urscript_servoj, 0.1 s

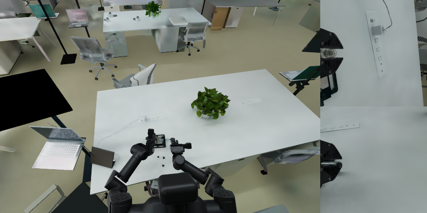R joints -32 -18 57 -91 -122 -51 -47, 582 -76 71, 71 5 -70, -70 -3 -71, 11. L joints -33 22 -40 -88 55 37 37, 638 106 102, 82 -9 -57, -10 -99 0, 18. Camera -50 78 1301, 65 -3 -76, -3 -100 2
servoj([-0.5630, -0.3137, 0.9950, -1.5886, -2.1221, -0.8912, -0.8142]) # right
rq_move(228) # right
servoj([-0.5821, 0.3841, -0.7050, -1.5295, 0.9586, 0.6475, 0.6529]) # left
rq_move(211) # left

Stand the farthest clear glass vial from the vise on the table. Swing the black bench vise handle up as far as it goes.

servoj([-0.5849, -0.3198, 1.0323, -1.5987, -2.1520, -0.9207, -0.8026]) # right
rq_move(232) # right
rq_move(255) # left
